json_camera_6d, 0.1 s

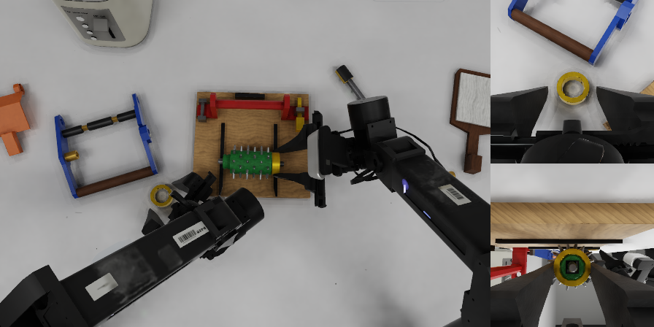R 65 0 732, -87 11 48, -1 97 -24, 42. L -154 66 740, -56 -25 79, 62 -76 20, 61. Camera 759, 0 -24 -97
{"right": {"position": [0.065, 0.000, 0.732], "rotation": [0.494, 0.212, 0.843, -0.013, 0.972, -0.236], "gripper": 0.042}, "left": {"position": [-0.154, 0.066, 0.740], "rotation": [-0.545, -0.602, -0.584, 0.622, -0.757, 0.200], "gripper": 0.061}}

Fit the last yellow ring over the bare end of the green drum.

{"right": {"position": [0.065, -0.001, 0.732], "rotation": [0.496, 0.211, 0.843, -0.014, 0.972, -0.235], "gripper": 0.000}, "left": {"position": [-0.155, 0.062, 0.747], "rotation": [-0.544, -0.603, -0.583, 0.627, -0.755, 0.195], "gripper": 0.062}}
